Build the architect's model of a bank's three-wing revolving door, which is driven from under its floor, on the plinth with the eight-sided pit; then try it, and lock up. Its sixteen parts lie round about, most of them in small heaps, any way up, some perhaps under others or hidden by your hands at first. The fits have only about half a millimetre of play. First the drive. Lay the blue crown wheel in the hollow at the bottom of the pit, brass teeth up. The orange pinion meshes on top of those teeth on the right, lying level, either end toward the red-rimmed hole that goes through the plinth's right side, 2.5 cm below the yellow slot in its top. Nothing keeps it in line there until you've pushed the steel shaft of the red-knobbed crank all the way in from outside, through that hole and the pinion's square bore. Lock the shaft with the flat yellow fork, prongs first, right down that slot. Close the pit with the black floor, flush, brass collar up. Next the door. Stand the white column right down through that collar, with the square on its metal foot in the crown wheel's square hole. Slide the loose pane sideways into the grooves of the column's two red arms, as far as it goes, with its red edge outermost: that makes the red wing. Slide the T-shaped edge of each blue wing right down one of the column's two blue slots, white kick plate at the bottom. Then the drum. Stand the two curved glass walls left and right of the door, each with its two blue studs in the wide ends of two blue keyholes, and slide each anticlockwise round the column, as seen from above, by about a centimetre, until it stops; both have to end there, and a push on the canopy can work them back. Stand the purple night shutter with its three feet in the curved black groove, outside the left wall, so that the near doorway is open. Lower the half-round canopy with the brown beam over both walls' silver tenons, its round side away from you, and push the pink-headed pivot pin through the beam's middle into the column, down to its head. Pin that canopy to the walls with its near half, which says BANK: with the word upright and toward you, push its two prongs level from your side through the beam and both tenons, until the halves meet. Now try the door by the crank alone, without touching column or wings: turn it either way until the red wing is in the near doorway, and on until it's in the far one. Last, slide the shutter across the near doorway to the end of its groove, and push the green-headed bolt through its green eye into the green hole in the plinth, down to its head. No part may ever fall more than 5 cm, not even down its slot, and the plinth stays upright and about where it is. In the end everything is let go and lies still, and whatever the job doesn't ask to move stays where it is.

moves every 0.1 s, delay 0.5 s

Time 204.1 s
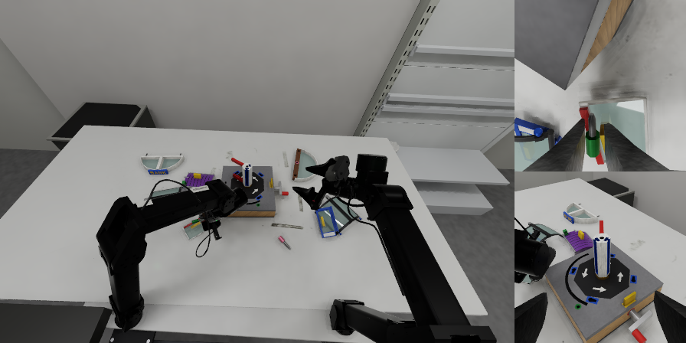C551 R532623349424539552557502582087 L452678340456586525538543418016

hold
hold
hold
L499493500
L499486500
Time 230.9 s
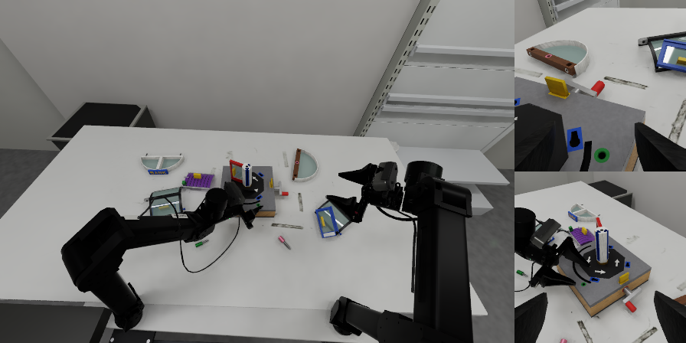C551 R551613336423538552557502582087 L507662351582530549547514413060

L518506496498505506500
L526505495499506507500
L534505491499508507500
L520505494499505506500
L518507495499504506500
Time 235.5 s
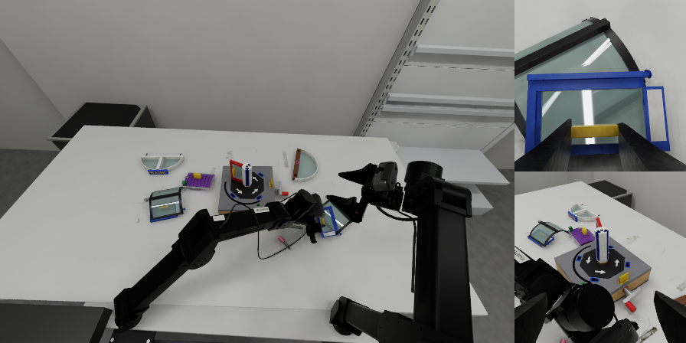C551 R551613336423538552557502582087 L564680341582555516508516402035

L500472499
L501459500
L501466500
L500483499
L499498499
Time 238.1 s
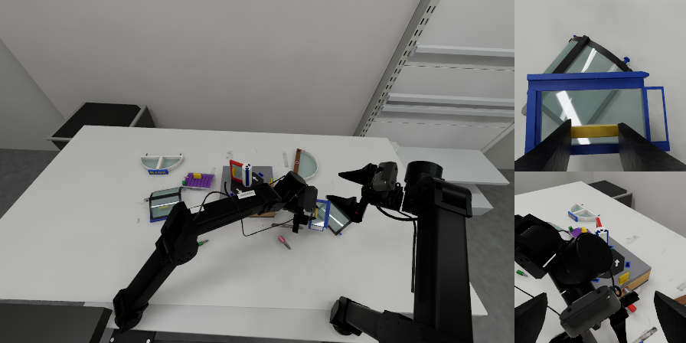C551 R551613336423538552557502582087 L552665341581559502472542414035

L479490492512518498490
L479490490512519497490
L478490490512519497490
R495511500502494497460 L478489490512518496490
R490521500504487494460 L478489489512518495490
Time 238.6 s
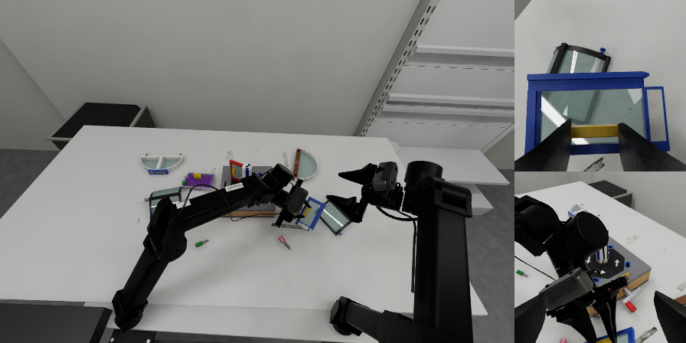C551 R551613336423538552557502582087 L542661341581559492451558434035

R486527498505483494460 L478489488511518494490
R485527496506482494466 L478489488511518494490
R484525495507481495479 L478488487511518493490
R483525494507481496492 L478488487511517493490
R482524492507481498500 L478488486511517492490
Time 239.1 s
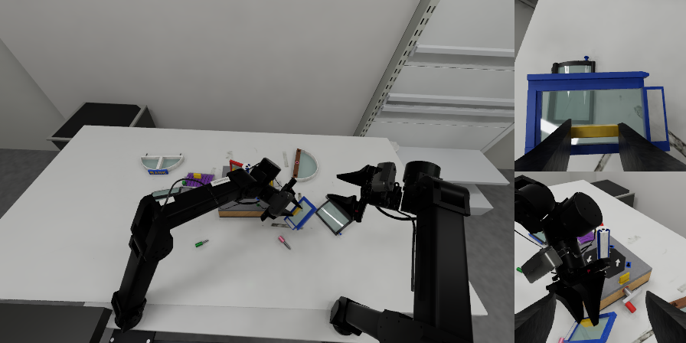C551 R550616336421540547551499586053 L533656339581557483442572462035

R481522491507481499500 L478487486511516491490
R479522490507481500500 L479487485511516491490
R479521490507482500500 L480487486511515491490
R486514493505488500500 L486491489507510494490
R487510495503493501500 L490494491504507495490
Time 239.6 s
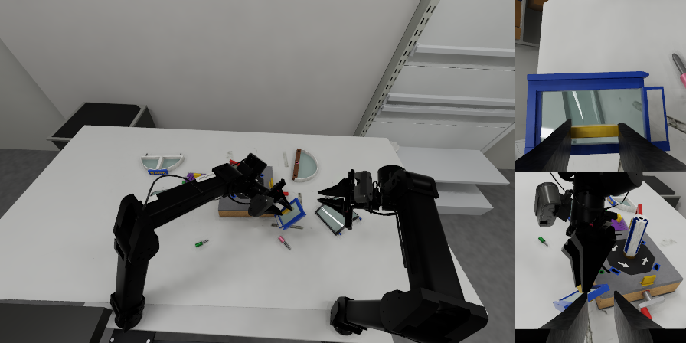C551 R543628335414543527523486596020 L523651336581552474444583492035

R485509496501496501500 L491495492502506496490
R485508497500497501500 L491494493502505496490
R488505498500498501500 L492495493501505497490
R491505498 L494495493500504497490
R492504498499499501500 L494496493499504498490
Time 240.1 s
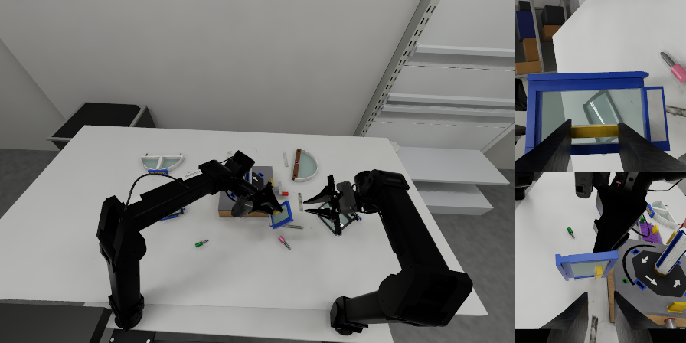C551 R535637332410542510500476597019 L517646333582548468455588515035

R492504498 L494496494499503498490
R492504498499499501500 L494496494500503498490
R492504498 L494496494500503498490
R494503498499499501500 L495497494499503498490
R496501498 L496497494498502499490
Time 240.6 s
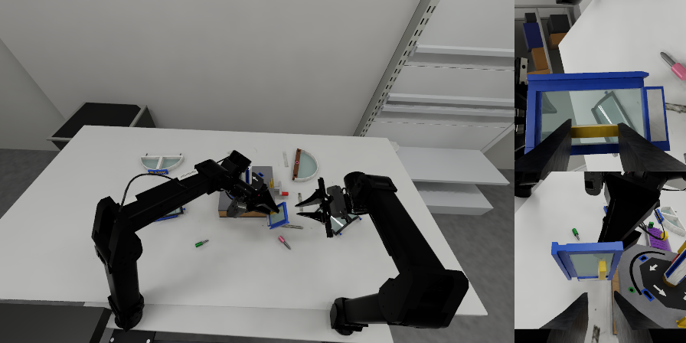C551 R529640331409541508496474596019 L515645332582546466460589522035

R498500498 L497498495
R499501498 L497498495
R499501498 L497498495
R499501498 L497498495
L498499497
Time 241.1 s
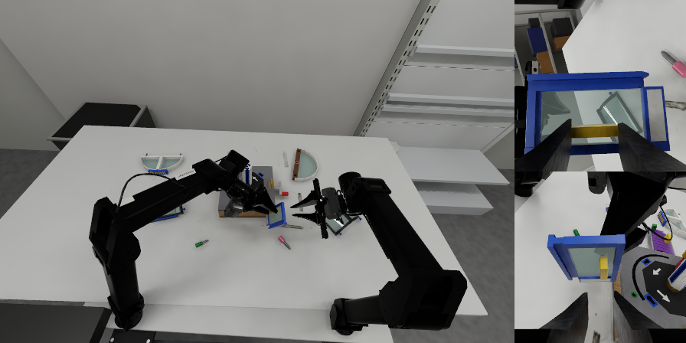C551 R527641331409541507495473596019 L513644331582544465463589526035

hold
hold
hold
hold
R490503500
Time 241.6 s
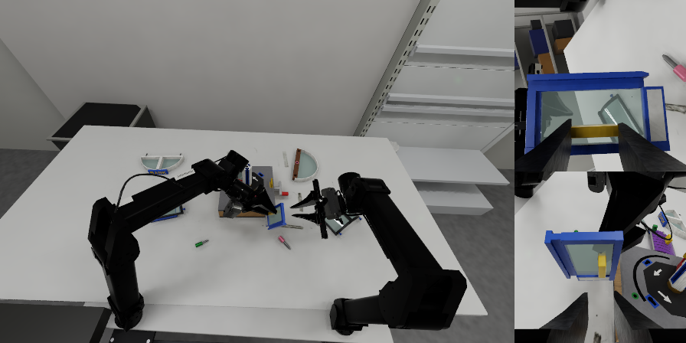C551 R527641331409541506495474596019 L513644331582544464463590525035

R483506501
R484506504
R487506505500500500500
R489505504
R490505504
R495504504
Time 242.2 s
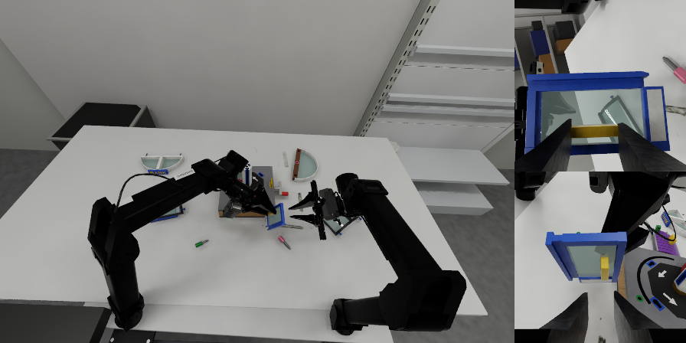C551 R523642330409540505494475597019 L513644330582544463463590524035

R496504503
R496504503
R496504503
R497504504
R497504503
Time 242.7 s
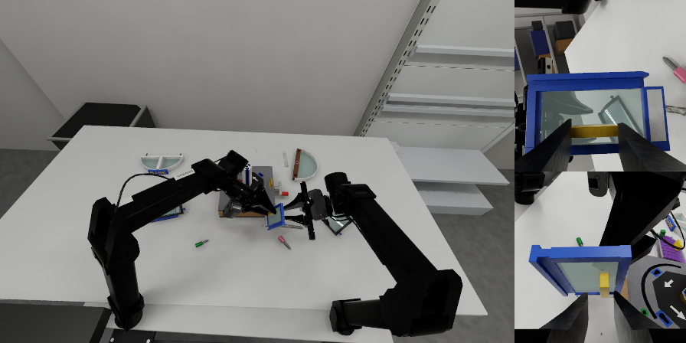C551 R518644330408539503494476597019 L513644330582544463463590524035

R497503503502501498500
R497503503502501498500
R498503503502501498480
R500502503502501499480
R501501503501501499493
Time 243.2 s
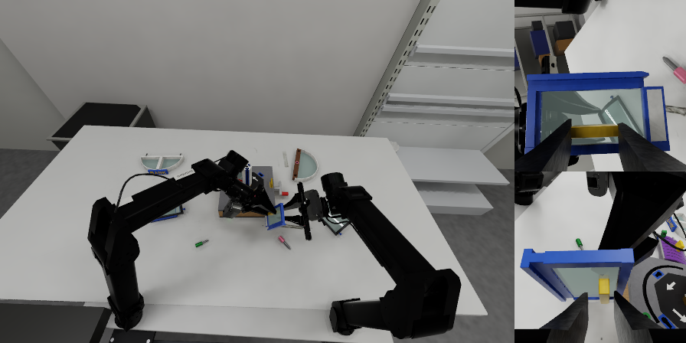C551 R515645330408539503494477597019 L513644330582544463463590524035

R501501502501501499493
R501502502501501499493
R501502502
R501502502
R501501502
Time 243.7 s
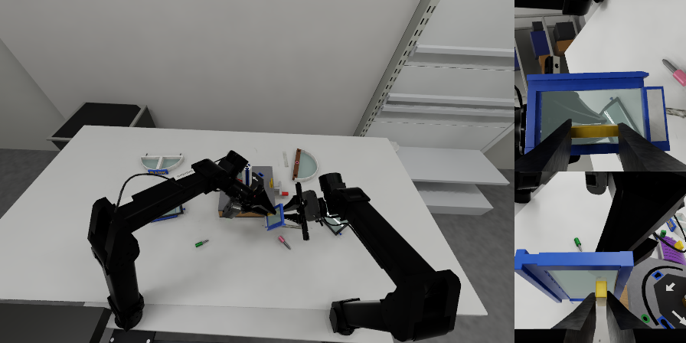C551 R514646331408540504494475597008 L512644330582543463463590523035

R501501501
R501502501
hold
hold
hold
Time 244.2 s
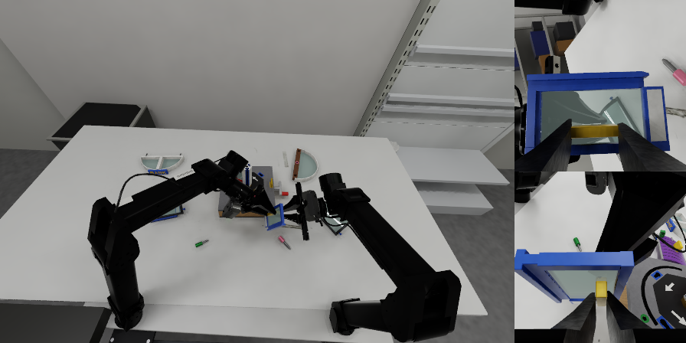C551 R515646331408540505494475597008 L513644330582544463463590524035

L500500500500500500514
L500500500500500500512
L500500499499500500510
R499497499
R499497499
R499497499
R499497499 L494497501
R499497500 L488494504
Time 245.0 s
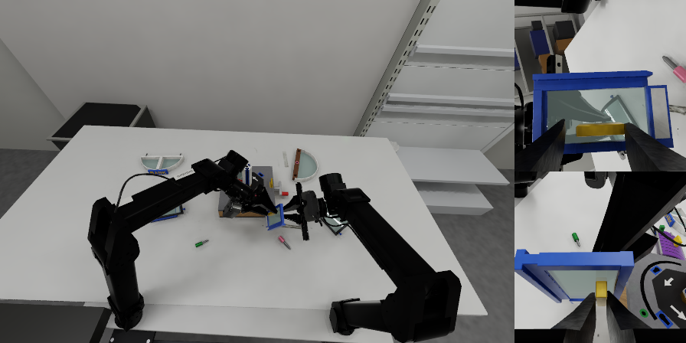C551 R515647331409542506495475597008 L513644331582544463463590525046

R499497500 L484492506
R499498500 L486493505
R499498500 L488495503
L490497502
L492498502
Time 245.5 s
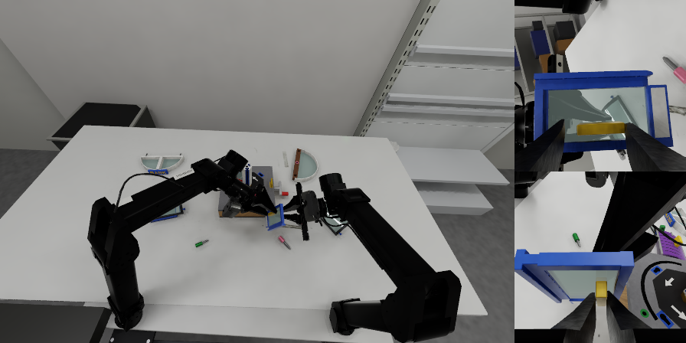C551 R515647331409541505495475597008 L510642332582543463463590524046

L493498502
L492498502
L492499502
L494500502
L497501501
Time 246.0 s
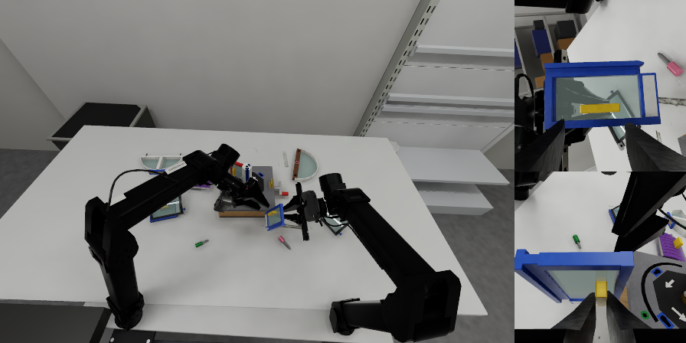C551 R515646331409541505495475597008 L506639334582543463464590524046

L499502500
L499502500
L499502500
L499502500
hold
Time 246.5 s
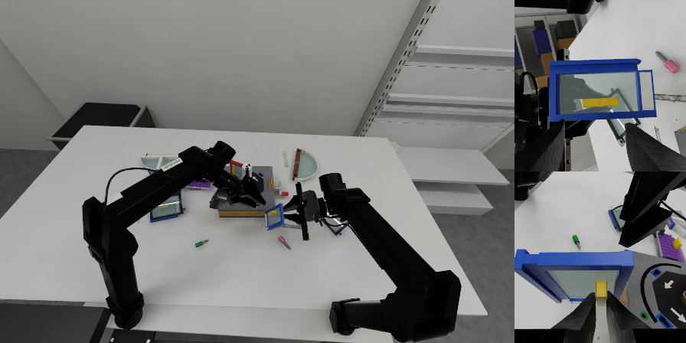C551 R515646331409540505494475597008 L504638334582543463464590524046

hold
hold
hold
R498495514496504495493 L494497504496495502540
R495489528492508491493 L488495509492490504540
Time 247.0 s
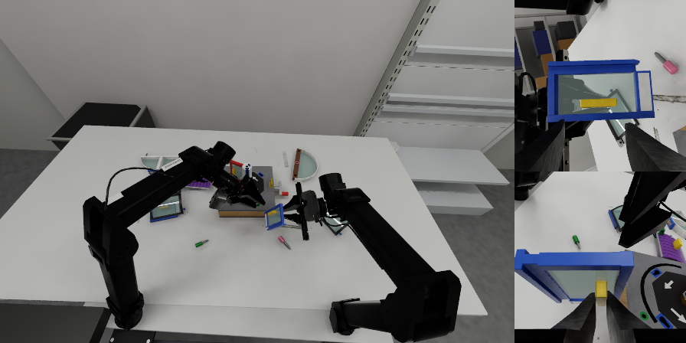C551 R515646331409540505494475597008 L503638334582543463464590524046

R497495523492508491493 L489494508493490503527
R498498523491511490493 L489494509492489503508
R497495529489514488493 L487494511490487504500
R498496523493511491493 L489495509492490503500
R499497523492512492493 L489495509491489503500
R498494529491515490493 L486495510489487504500
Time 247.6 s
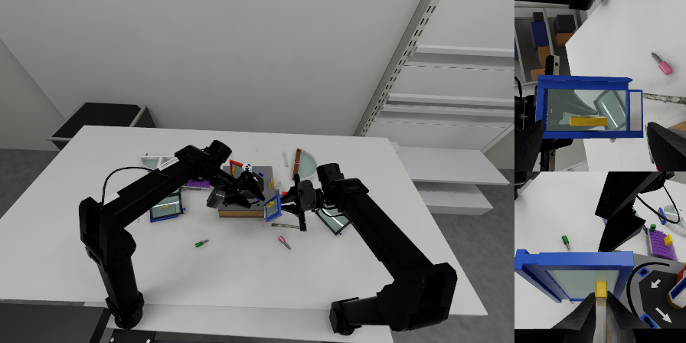C551 R513642338411546508498479598008 L500637336584543467459590514086

R499496522494512492493 L489495508493490503500
R499497521493514493493 L489495508492489503500
R498495528492517492493 L486494509489487503500
R496491533493521492493 L481492511487484503500
R497492532493522493493 L481492510487484502500
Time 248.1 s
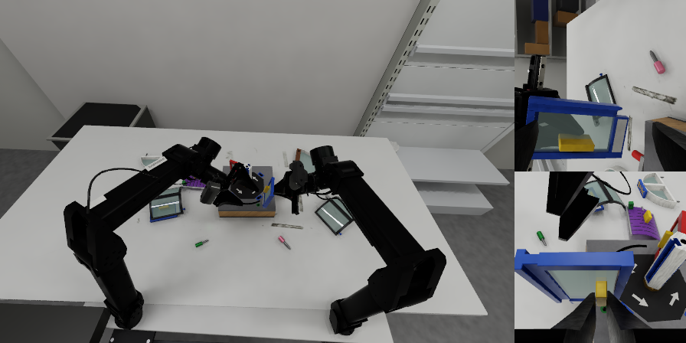C551 R511637351420558517513489599008 L494635340587543475454589492087

R498492531494523494493 L482493510486484502500
R498493530495524495493 L482493510486483502500
R499493528496524496493 L482493510486483501500
R499493527496524498493 L481493509487483501500
R499494526497524499493 L481493509487484500500
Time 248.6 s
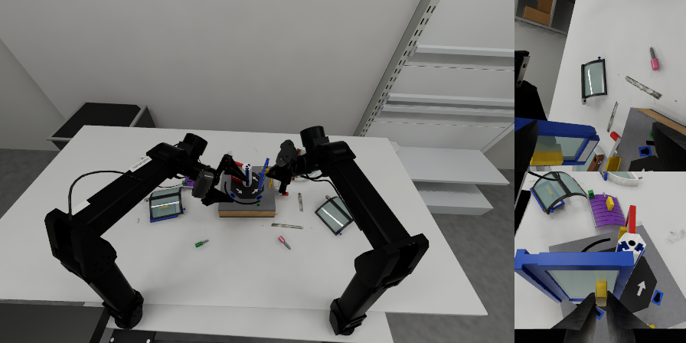C551 R508632363432567530536496593008 L486633343589542485455583467087

R499495525498524500493 L482493508486484500500
R500501523499523500493 L482493507486484499500
R501507521500522501493 L482493507486484499500
R503513516501515501493 L481493507487483498500
R503517511502508500493 L481494506487483498500
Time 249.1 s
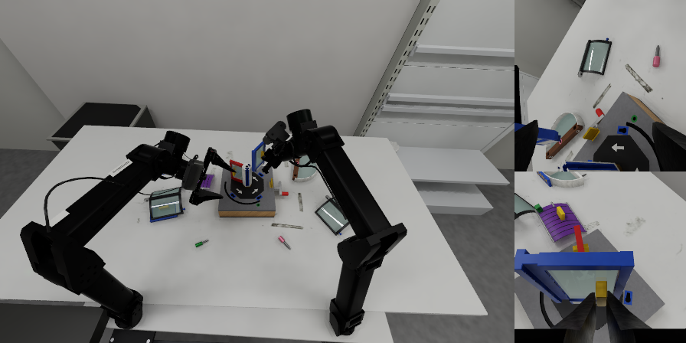C551 R505626376447571546565499576008 L477630346591542498466572439087

R504509507502504499493 L481493506487484497500
R504501506503503499493 L482493506487484497500
R504501505502503499493 L482493505487484496500
R505501505502503499493 L482493505487484496500
R505501505501503498493 L481493505488484495500
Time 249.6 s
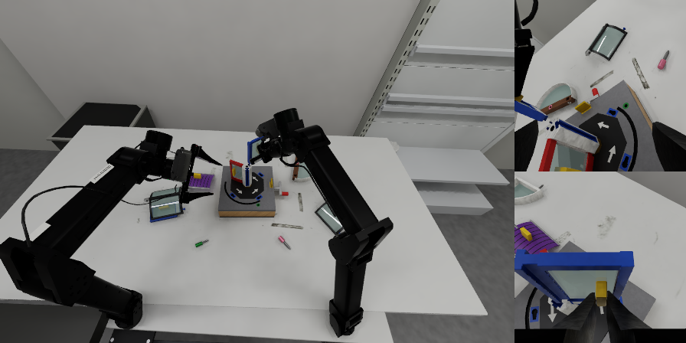C551 R504630381457571555580502560008 L468627348591541511485555418087

R505501505501503498493 L481494504488484495500
R504501504 L482493504488484495500
R502502503 L482493503488484494500
R501501502 L489495503493489496500
L490495503495490497500
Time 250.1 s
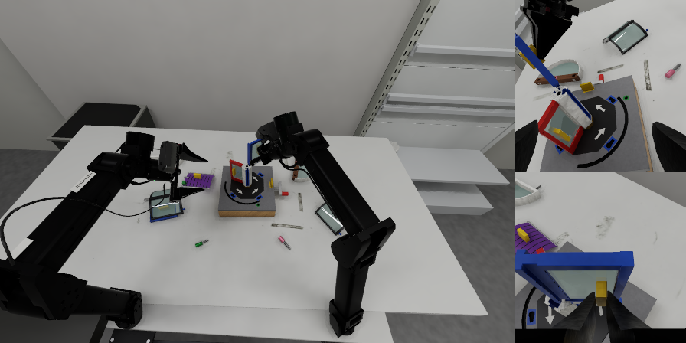C551 R504630382457570557580501559008 L460625350589539524510534407087

L489495503494490497500
L488494503494490497500
L493496502497493498500
L494497502498494498500
L492495502498493498500
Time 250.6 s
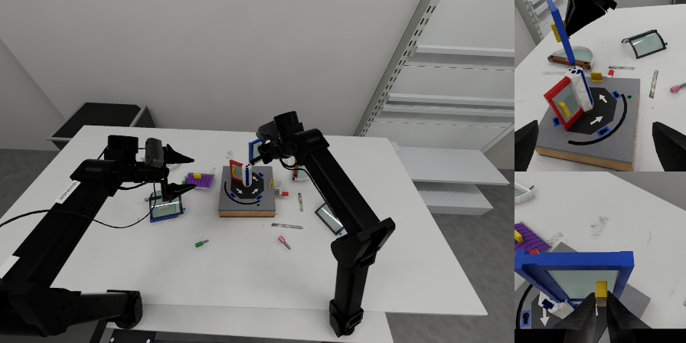C551 R505630383459571558582500558008 L453623350586538534530516406087

L491494502497493497500
L491495502497493497500
L493496502498494498500
L497495502500496499500
L498496502502498500500
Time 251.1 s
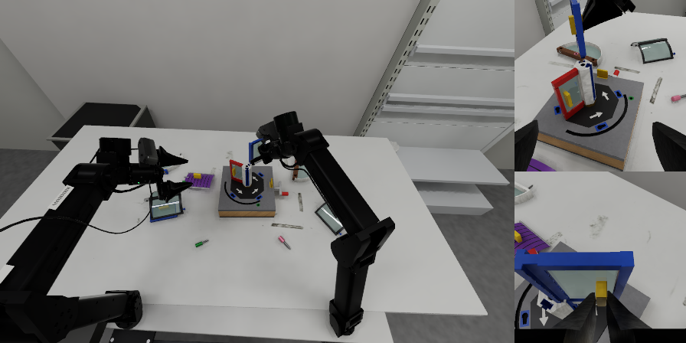C551 R505631383460571558582500557008 L450623350584538540541505409087

L498497503503498501500
L499496502503499501500
L499496502503499501500
L499496502503499501500
L499497502
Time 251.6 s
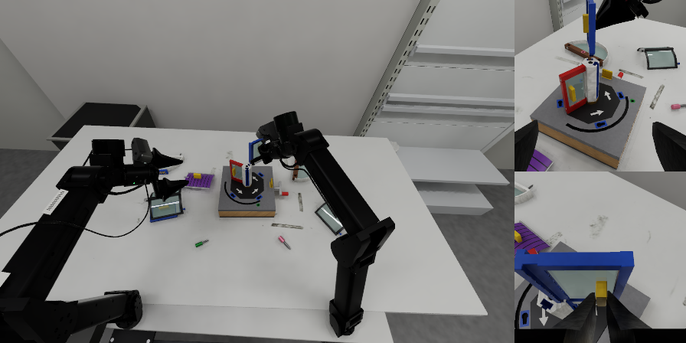C551 R505631383460571558582500557008 L448622349582537543547497412087

L500498501
hold
hold
hold
hold
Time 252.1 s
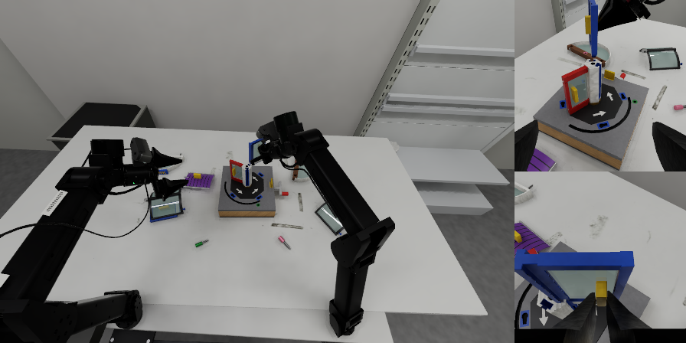C551 R505631383460571558582500557008 L447621350582537545548500412087

R499501501
R498501502
R497502502499500499493
R497502501
R498503499
R499502498
R499501498
R499501498
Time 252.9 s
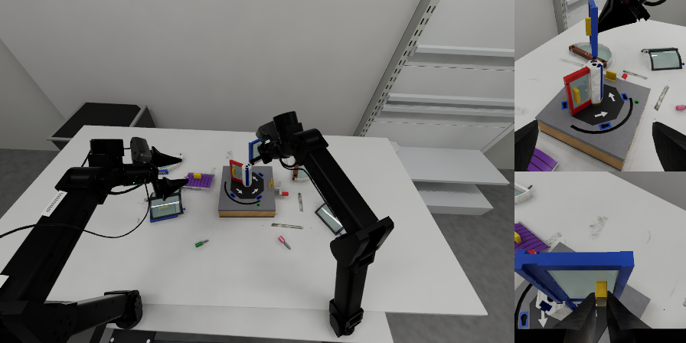C551 R505631384460570559582499557008 L447621350582536545548500412087

R499501498
R499501498
hold
hold
hold
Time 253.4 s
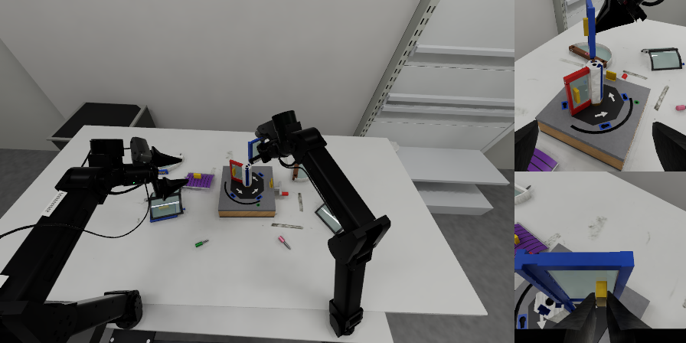C551 R504631384460571558582499557008 L447621350582536545548500412087

R500502500
R499503500500499500493
R499504500
R499503500
R500502500
R500500500
R500500500
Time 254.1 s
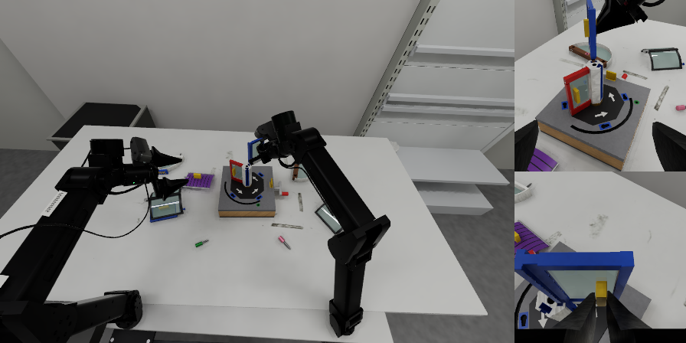C551 R504632384460572557582500557008 L447621350582536545548500412087

R500501499
R500501499
R500500500
R500500500
R501501499
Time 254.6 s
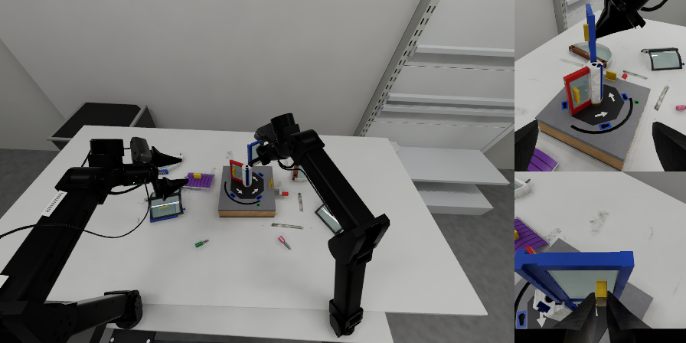C551 R504634384460572557582500557008 L447621350582536545548500412087

R502503498499499499493
R503503497499499498493
R504505497498499498493
R504508497
R503507498
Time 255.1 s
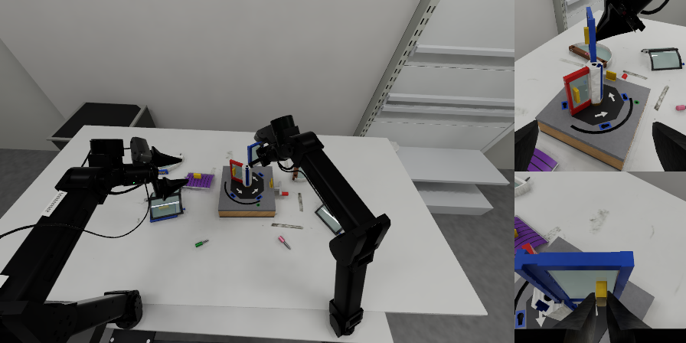C551 R504636383460572557582500557008 L447621350582536545548500412087

R503507498
R503510498
R503510498
R503511498
R503512498
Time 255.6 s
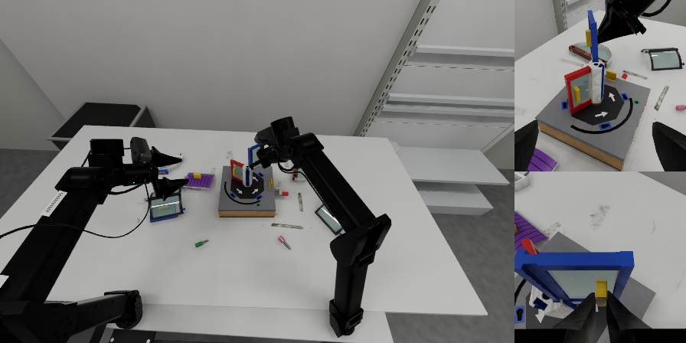C551 R504637383461573556582500558008 L447621350582536545548500412087

R503513498498500498493
R504513497498500497493
R504513497498500498493
R504513497498500498493
R503514497498500497493
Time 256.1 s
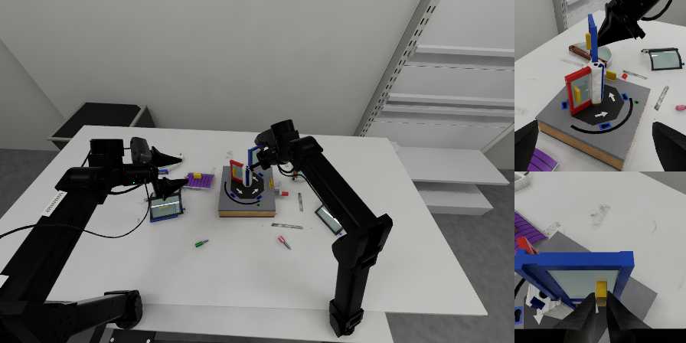C551 R504640383460572556582500558008 L447621350582536545548500412087

R504514497498500497493
R504513497498500498493
R503513496
R503513497
R503512497
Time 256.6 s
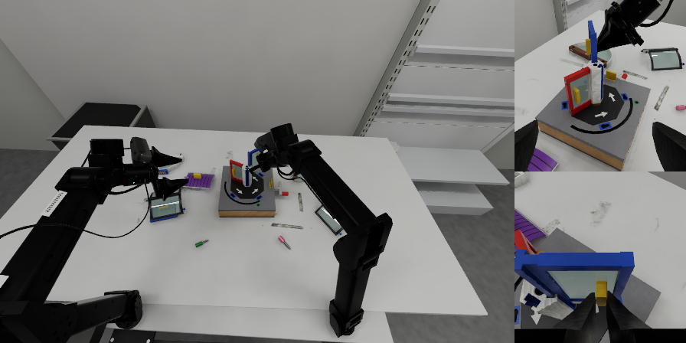C551 R504643383460572556582500558008 L447621350582536545548500412087

R503511497
R504511497
R504511497
R503511497
R503511497
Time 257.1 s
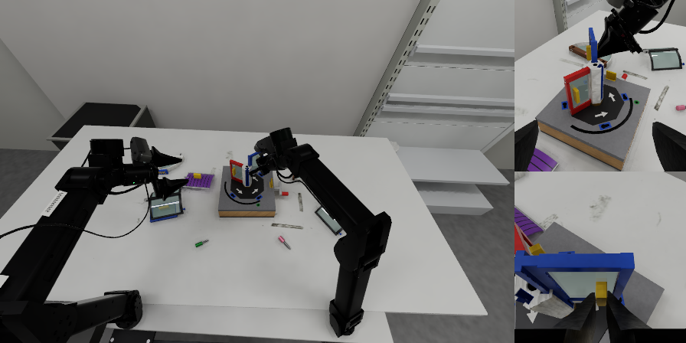C551 R504647383460573556582501558008 L447621350582536545548500412087

R503510497
R504510498
R504510498
R504510498
R503510498
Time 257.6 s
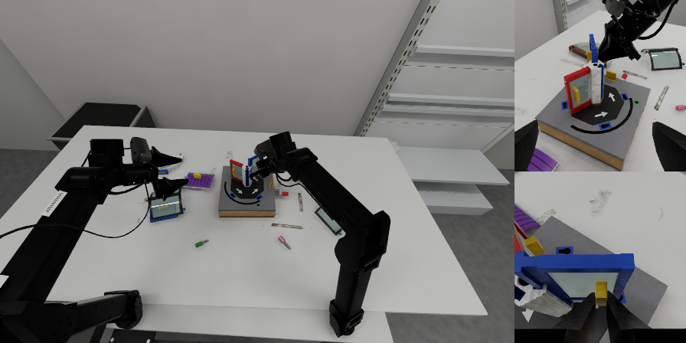C551 R504650383461573556582500557008 L447621350582536545548500412087

R503510498
R504509498
R504509497
R504509497499499498493
R504509497
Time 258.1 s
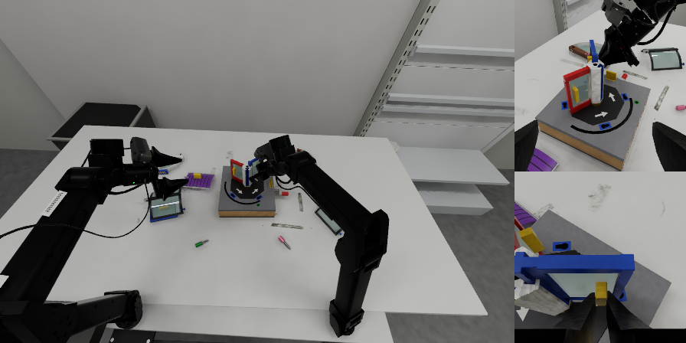C551 R504654383461573555582500557008 L447621350582536545548500412087

R505510496498499497493
R506512495497500496493
R506511495497500496493
R507513494496499496493
R508516493496499495493
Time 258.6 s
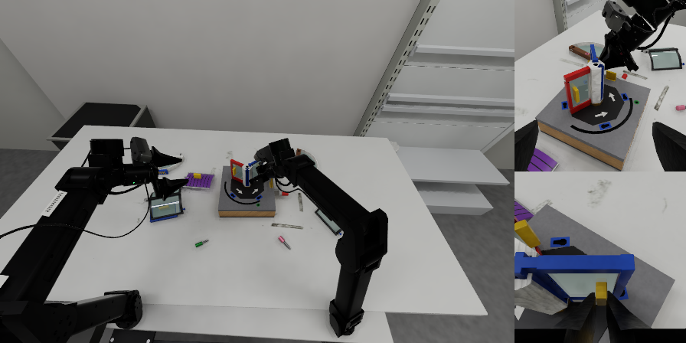C551 R504656383461573556582500558008 L447621350582536545548500412087

R507516493496499495493
R508517492495500495493
R509519491494500494493
R509519491494500494493
R510520490494500494493
R511523489493500493493
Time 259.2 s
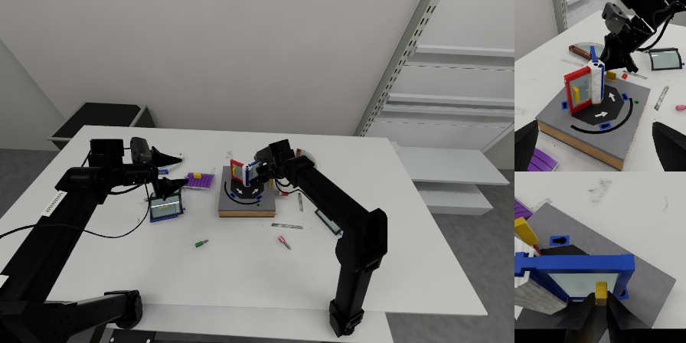C551 R504657383461573556582500558008 L447621350582536545548500412087

R511523489493500493493
R512525488492500492493
R513528487492500491493
R513528487492500491493
R500500500500500500493
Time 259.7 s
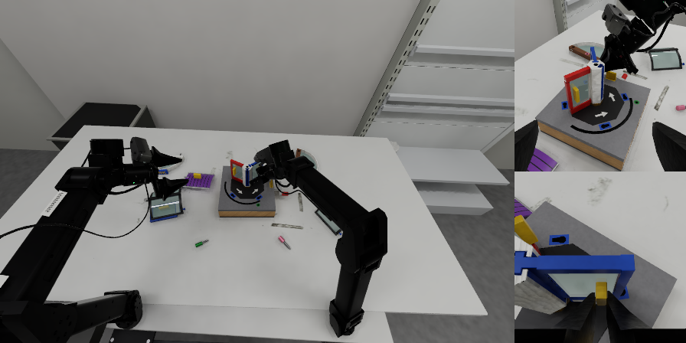C551 R505658383461573556582500558008 L447621350582536545548500412087

hold
R501504499
R501504498
R501504498499500499516 L498513509495494503469
R501504499499500499516 L497526518491488505469
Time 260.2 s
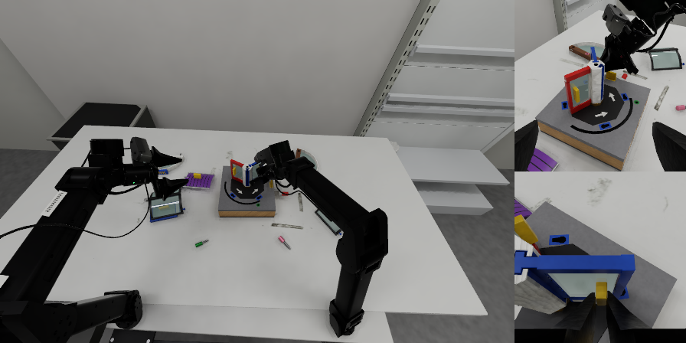C551 R505658383461573556582500558008 L447621350582536545548500412087

R501504499499500499511 L497521515493490504482
R505496493 L496521516493488504500
R509486487 L495524519492486505500
R515476482501498501540 L494528520491484505500
R519471482501497503540 L493525518493485505500
R519474482501497503540 L494519516494487504500
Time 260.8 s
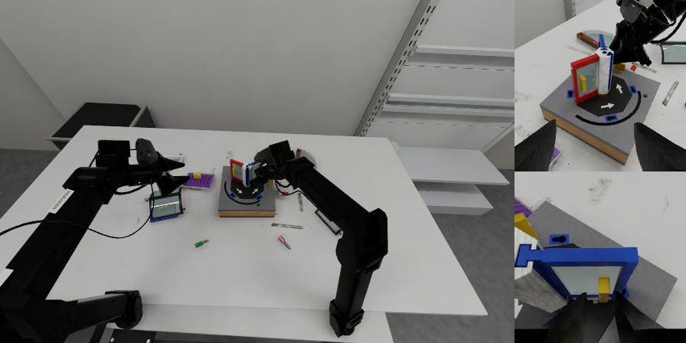C551 R505658382461573556582500558022 L447628354575544549556496418057

R519476480501494505532 L494519515495487504500
R521476480502492507519 L495519514496486504500
R522475480503491508506 L494519514496486504500
R520475478505490509500 L493519514496486503500
R518475476506489509500 L493519513497485503500
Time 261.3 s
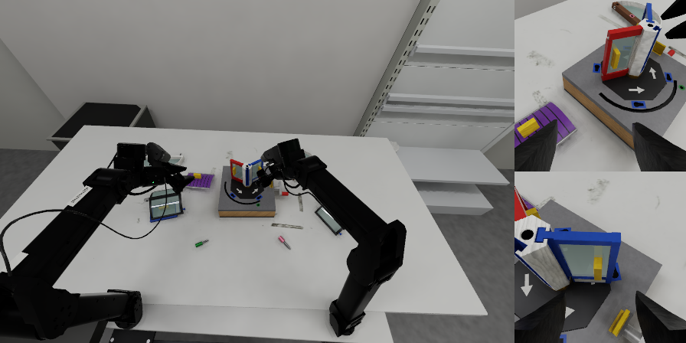C551 R511648376459572556581501558068 L446639362560556557573492432057

R517476477507489509500 L494518512498486503500
R516476475508489508500 L493517513498485504500
R516477473509489508500 L492518514499484504500
R513479475509490508500 L492516512499485503500
R511480474510490508500 L492516512500484503500
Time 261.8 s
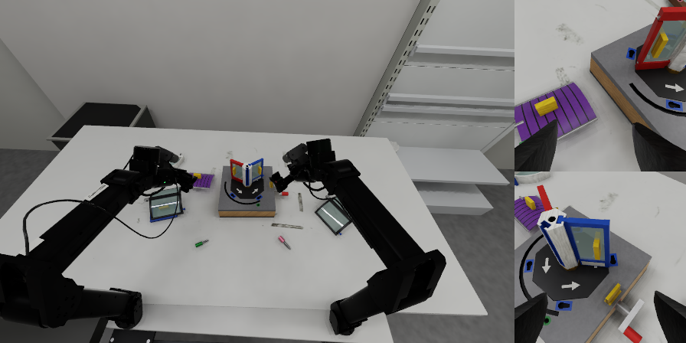C551 R522637366445563554573507567087 L444648367543564564586492450057

R511480474510491507500 L492515512501485503500
R510480476510492507500 L492515511501486503500
R504487485507494504500 L495508508501491502500
R500495492503496502500 L497508509502494501500
R499498496 L497509511502495501500
